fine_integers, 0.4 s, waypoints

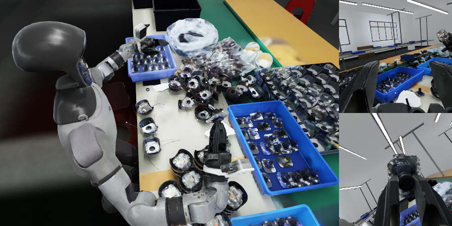R 313 -184 306, 34 75 56, 86 -1 -51, 15. L 297 242 290, 50 -81 30, -82 -56 -13, 56. Camera 105 -407 697, 21 61 -77, 94 -33 0
31290,-18380,30570,-10139,-2504,-12172,1539,29727,24187,29044,12840,-8329,18952,5599

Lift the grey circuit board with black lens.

30903,-18684,30857,-10085,-2574,-12248,20,33241,20777,28615,12193,-5968,17948,5666
